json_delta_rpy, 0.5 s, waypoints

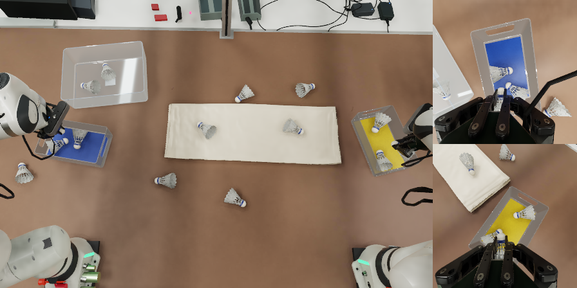R 417 -627 116, 19 23 -96, 77 -64 0, 22. L 462 633 99, 0 0 -100, -95 31 0, 19. Camera 11 14 1241, 33 2 -94, 2 -100 -1

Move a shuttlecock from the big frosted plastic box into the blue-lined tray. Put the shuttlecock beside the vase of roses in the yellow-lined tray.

{"right": {"position": {"x": 0.4, "y": -7.6, "z": -65.7}, "rotation": {"roll": -1.8, "pitch": 1.2, "yaw": 0.7}, "grip": 0.00}, "left": {"position": {"x": 2.2, "y": 1.9, "z": -53.4}, "rotation": {"roll": 0.2, "pitch": -0.1, "yaw": 0.0}, "grip": 0.00}}
